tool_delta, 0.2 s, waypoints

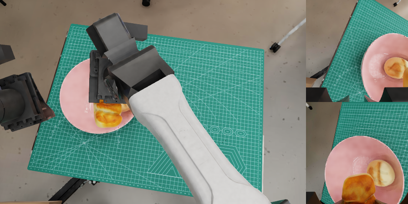R -102 548 194, -37 87 33, 93 36 10, 49. L -239 556 155, 14 88 45, 94 -26 22, 28. Camera 690, 0 95 32, 100 0 0

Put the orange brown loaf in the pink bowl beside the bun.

R514481509507503501497 L494488488504498489501
